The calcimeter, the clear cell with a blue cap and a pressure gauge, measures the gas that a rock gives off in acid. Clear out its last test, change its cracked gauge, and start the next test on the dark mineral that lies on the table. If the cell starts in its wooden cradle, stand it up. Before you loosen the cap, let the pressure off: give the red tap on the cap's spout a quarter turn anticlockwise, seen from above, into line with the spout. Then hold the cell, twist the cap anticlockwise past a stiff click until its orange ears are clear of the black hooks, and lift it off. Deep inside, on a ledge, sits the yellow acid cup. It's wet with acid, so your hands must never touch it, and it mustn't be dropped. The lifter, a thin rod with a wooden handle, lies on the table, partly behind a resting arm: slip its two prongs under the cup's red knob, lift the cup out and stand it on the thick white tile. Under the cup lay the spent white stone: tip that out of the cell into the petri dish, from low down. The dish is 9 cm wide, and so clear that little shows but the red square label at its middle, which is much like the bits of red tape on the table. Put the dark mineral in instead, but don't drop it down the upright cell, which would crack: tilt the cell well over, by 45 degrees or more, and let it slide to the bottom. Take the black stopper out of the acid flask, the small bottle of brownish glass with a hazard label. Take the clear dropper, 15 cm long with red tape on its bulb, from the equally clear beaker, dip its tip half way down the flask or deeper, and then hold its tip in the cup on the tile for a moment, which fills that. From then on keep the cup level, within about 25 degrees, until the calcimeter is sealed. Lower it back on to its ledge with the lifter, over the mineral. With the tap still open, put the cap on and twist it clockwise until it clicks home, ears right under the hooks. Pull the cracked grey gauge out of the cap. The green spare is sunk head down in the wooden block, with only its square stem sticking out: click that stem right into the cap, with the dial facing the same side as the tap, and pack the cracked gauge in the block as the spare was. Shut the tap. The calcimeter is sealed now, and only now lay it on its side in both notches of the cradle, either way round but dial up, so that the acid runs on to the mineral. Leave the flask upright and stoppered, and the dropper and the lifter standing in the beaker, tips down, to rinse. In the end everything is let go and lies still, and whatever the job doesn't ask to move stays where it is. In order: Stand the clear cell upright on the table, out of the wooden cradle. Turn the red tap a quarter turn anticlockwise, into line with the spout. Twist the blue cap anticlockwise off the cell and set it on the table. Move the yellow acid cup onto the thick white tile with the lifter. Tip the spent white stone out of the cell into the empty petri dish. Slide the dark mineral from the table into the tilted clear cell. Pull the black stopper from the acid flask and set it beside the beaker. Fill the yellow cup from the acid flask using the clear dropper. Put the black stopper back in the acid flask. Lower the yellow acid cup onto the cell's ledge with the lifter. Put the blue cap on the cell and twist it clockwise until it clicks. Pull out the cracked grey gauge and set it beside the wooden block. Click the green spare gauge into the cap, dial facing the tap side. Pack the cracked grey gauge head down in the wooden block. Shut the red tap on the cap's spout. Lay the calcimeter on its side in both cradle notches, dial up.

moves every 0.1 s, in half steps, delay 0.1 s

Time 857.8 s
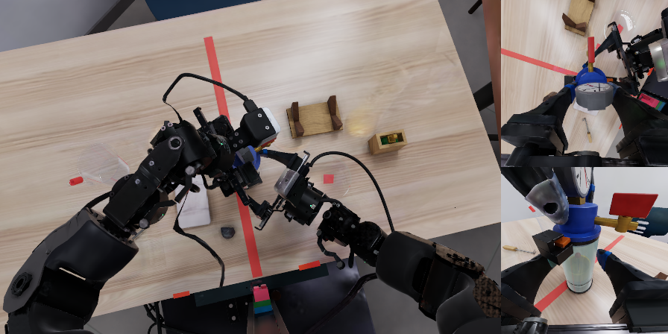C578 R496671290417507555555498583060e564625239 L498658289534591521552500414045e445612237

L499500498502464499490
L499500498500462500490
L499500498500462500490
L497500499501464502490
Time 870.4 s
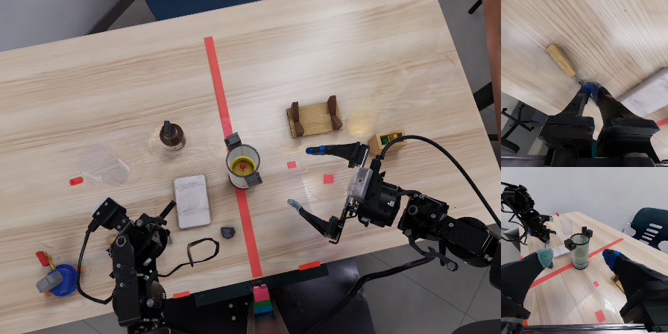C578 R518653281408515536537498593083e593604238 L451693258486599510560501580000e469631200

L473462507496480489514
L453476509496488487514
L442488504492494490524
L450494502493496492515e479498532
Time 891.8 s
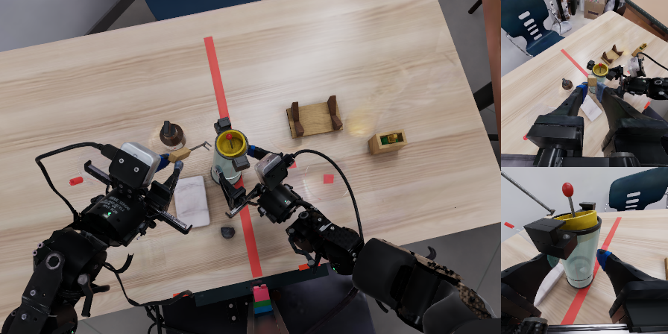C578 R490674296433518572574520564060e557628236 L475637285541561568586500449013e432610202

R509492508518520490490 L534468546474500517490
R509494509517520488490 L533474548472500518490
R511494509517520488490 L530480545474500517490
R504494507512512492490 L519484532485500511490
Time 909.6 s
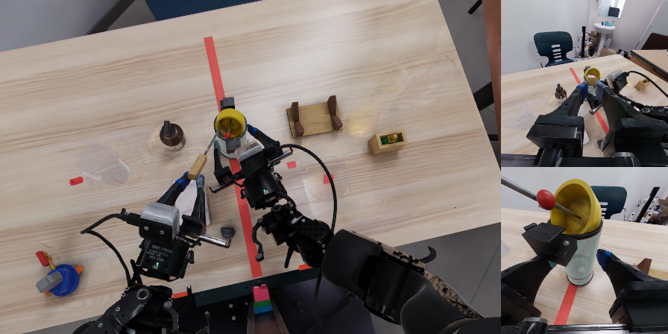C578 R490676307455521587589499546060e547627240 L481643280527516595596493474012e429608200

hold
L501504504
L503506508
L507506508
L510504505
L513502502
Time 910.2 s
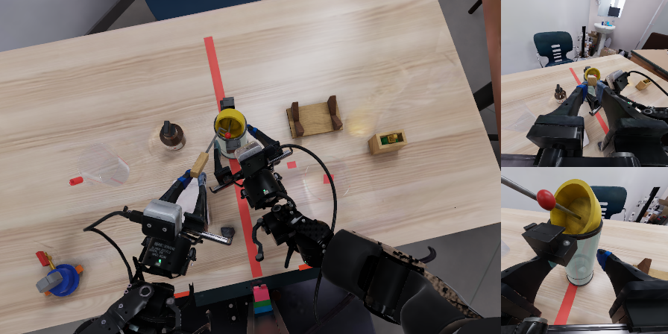C578 R490676307455521587589499546060e547627240 L482643281527516595596493474012e430609201

L513502500
L512502498
L512500498e513514489
L508500499e511510490
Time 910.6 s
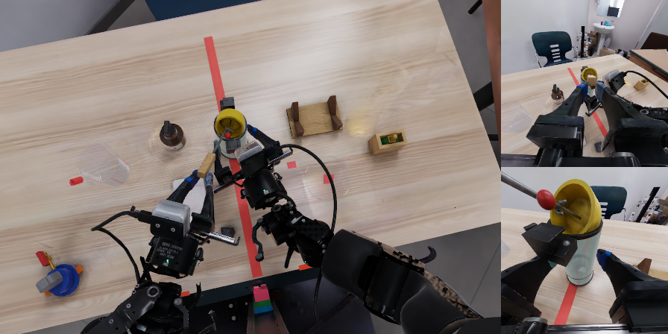C578 R490676307455521587589499546060e547627240 L484644281527516595596494474012e431611201

L504500499
hold
hold
hold
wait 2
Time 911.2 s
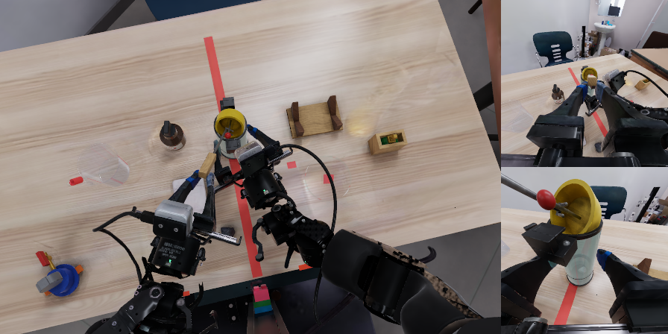C578 R490676307455521587589499546060e547627240 L484644281526517595596494474012e432612200

hold
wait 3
L501492504496504499490
L498486507487510500490
L497480511484512501490
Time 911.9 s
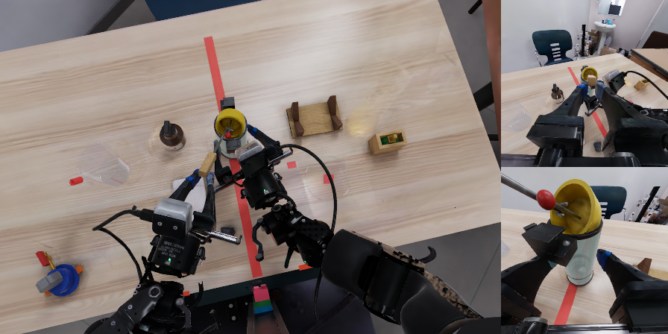C578 R490676307455521587589500546060e547627240 L484643281527519594596493474012e432611200

L497478511484512501490
L499476515484508503490
L503476516482506504490
L502474518483504506490
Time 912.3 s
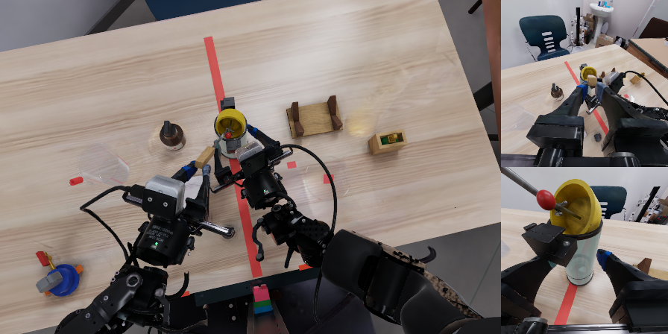C578 R490676307455521587589500546060e547627240 L483640284533532589594490469012e428606203

L500474519485506505490
L501472521485506505490
L501474523485508507490
L501478516493504504490
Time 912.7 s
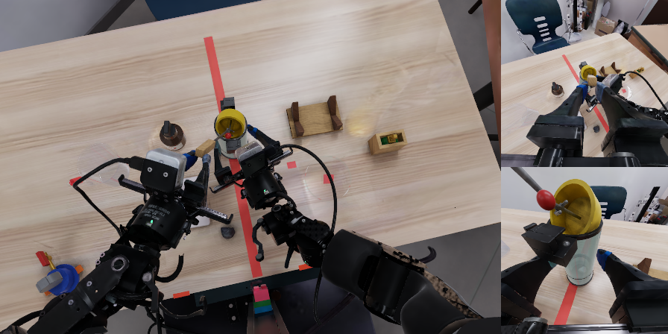C578 R490676307455521587589500546060e547627240 L484637287535548580593490466012e426604207

L501484510
L500490506
L496494506
L496496506
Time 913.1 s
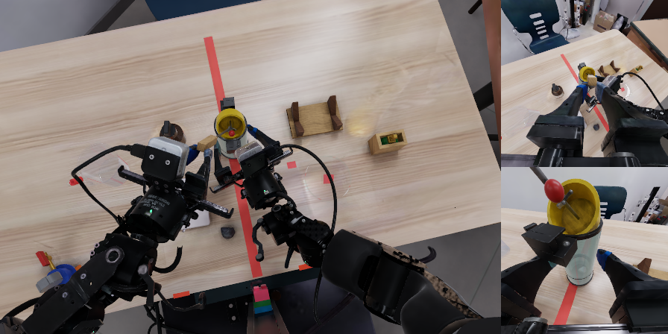C578 R490676307455521587589500546060e547627240 L484636287536549580593490465012e426604209

L496496506
L495496504
L495498504
L494498502
L494500502
L496500501e504506494
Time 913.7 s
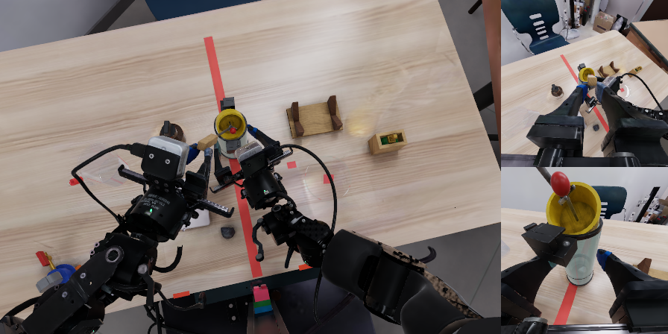C578 R490676307455521587589500546060e547627240 L484635288536548580593489465012e426604209

hold
hold
L501504497
hold
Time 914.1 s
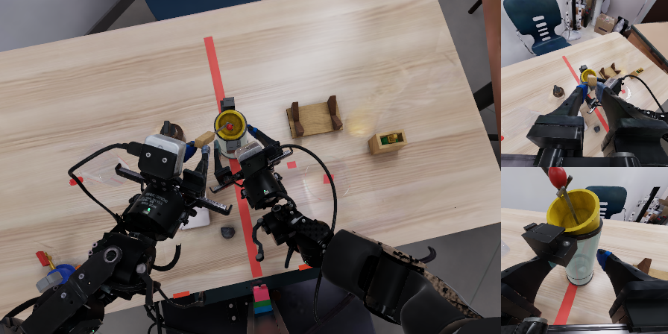C578 R490676307455521587589500546060e547627240 L484635288535547581593490466012e426605209

hold
hold
hold
hold
hold
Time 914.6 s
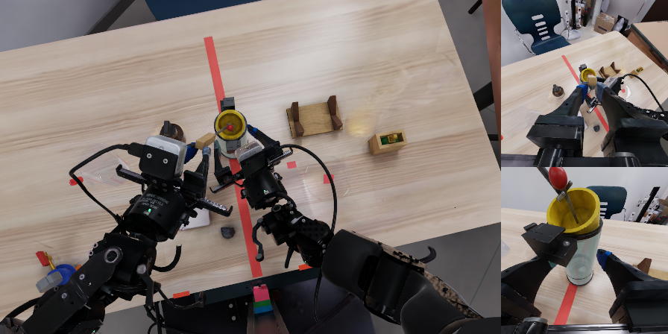C578 R490676307455521587589500546060e547627240 L484635288535548581593490466012e427605209

L501492508494506502490
L501488516487510506490
L499482523486510509490
L498480526488510508490
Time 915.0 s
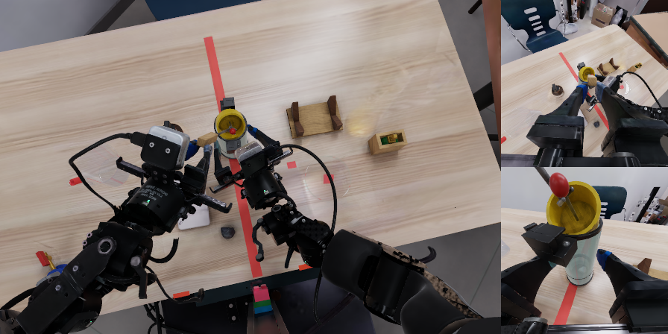C578 R490676307455521587589499546060e547627240 L484635289538554575592490461012e426604211

L499480528487510506490
L499482528487510506490
L499482528487510506490
L499484528485510507490
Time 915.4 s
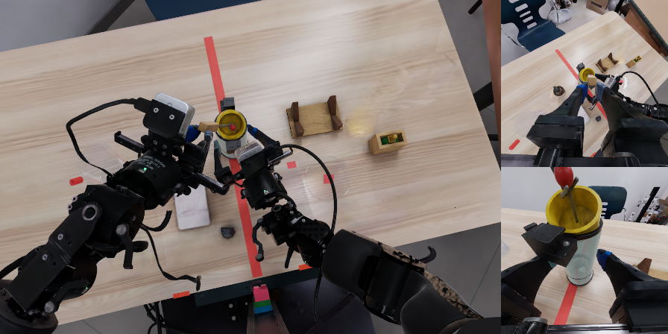C578 R490676307455521587589499546060e547627240 L485632293541564565589490455012e427603219

L499484530485510507490
L499484530485510505490
L499488528485510505490
L499490528485508505490
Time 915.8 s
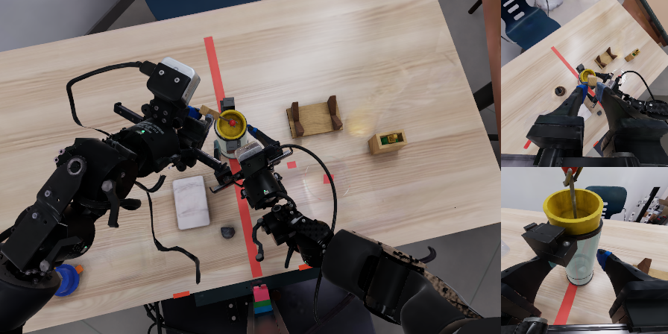C578 R490676307455521587589499546060e547627240 L485629298543572554585488449012e430602228

L501494527482510504490
L501494527482510504490e528498546
L499492528484508503490e531498542
L501490527486508503490
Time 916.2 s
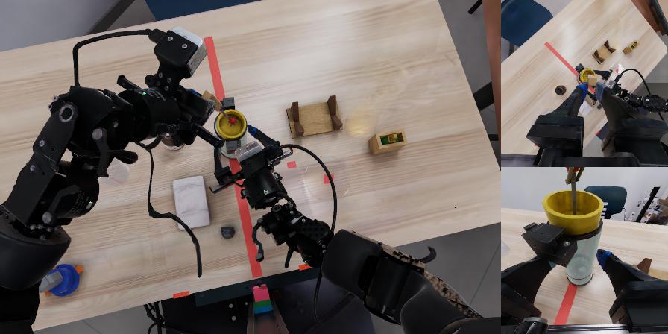C578 R490676307455521587589499546060e547627240 L486628302544580541581484444012e434600237

L496484520492504501490
L497480509
L497482503
L499478504
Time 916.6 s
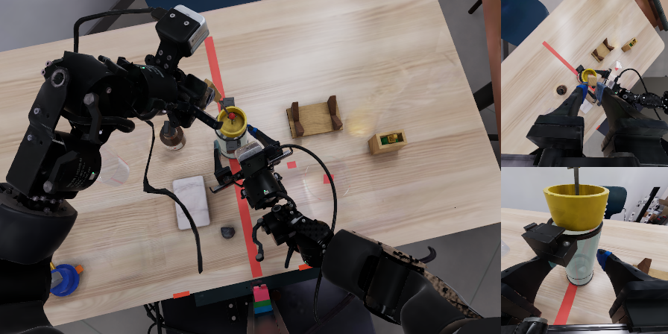C578 R490676307455521587589499546060e547627240 L486626305545582535579482442012e437599242

L499478504
L499478503
L499486503
L499492503
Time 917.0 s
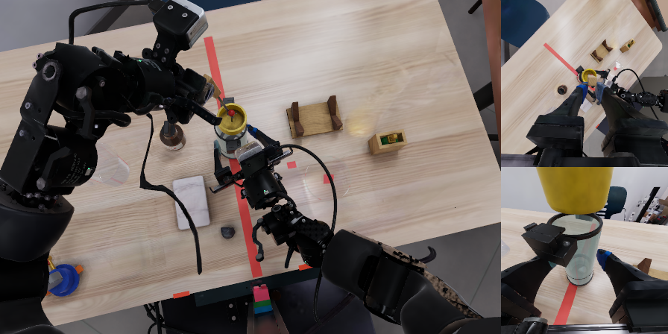C578 R490676307455521587589499546060e547627240 L486623305545582535579482442012e437598242

hold
hold
hold
hold
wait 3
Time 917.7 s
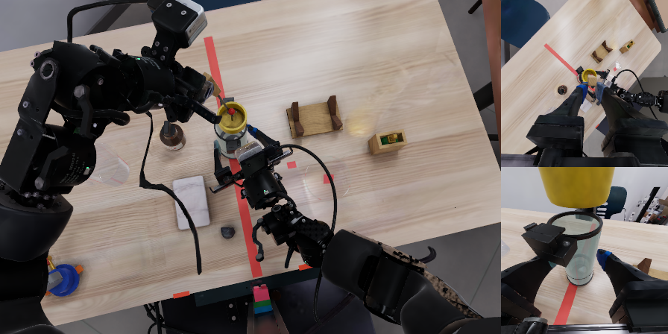C578 R490676307455521587589499546060e547627240 L486622305545582535579482442012e437597242

hold
L500490500
L499478498
L482482485499500504490
L465494472500498506490
L454506463498496507490
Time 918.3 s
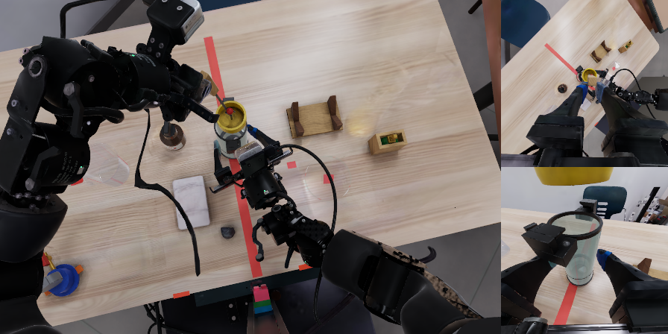C578 R490676307455521587589499546060e547627240 L484619304544583535580482442012e436596241

L456514458498498507490
R509494501 L461524452498500507490
R516486503 L464532449498500507490
R530484496503492501490 L472540446498498507490
